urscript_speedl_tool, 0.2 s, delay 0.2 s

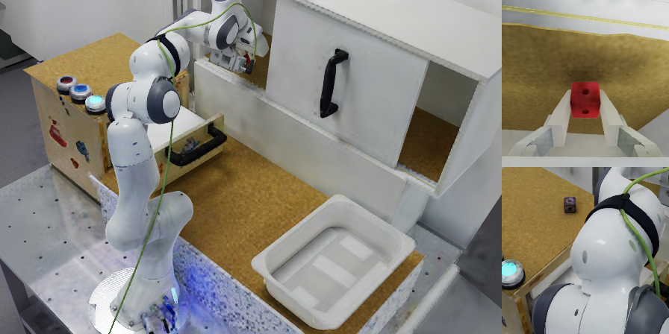R 49 982 1731, 29 87 40, -81 0 58, 33. Camera 1262, 4 65 76, 100 -6 0

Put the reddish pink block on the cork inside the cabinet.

speedl(in_tool([-0.001, -0.003, 0.001, 0.00, -0.02, 0.00]), a=5)
rq_move(255)
